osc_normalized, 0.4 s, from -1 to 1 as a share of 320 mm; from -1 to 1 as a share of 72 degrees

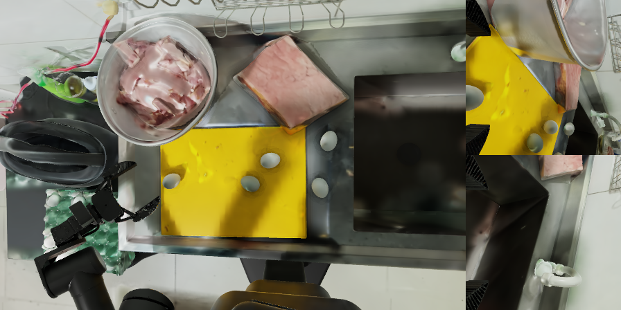R 267 -447 345, 75 30 -59, 38 -93 1, 105. L 230 363 292, 54 -70 -47, -79 -61 -1, 105. Camera 299 7 1081, -1 16 -99, 1 -99 -16

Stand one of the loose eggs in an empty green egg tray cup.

[0.000, 0.000, 0.000, 0.000, 0.000, 0.000, -1.00, -0.044, -0.046, -0.056, -0.001, -0.003, -0.043, -1.00]
